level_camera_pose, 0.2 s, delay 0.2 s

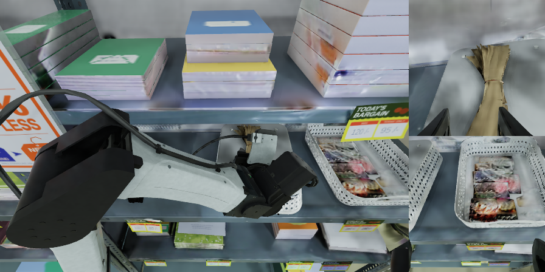R 431 328 186, -1 54 84, 100 4 -1, 98. L 112 397 368, 2 29 96, 99 10 -5, 39. Camera 557, -1 67 74, 100 2 0
R608582297499554584600504499098 L528599342502529596599510495039

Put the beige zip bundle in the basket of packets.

L533603353518540590598494483072
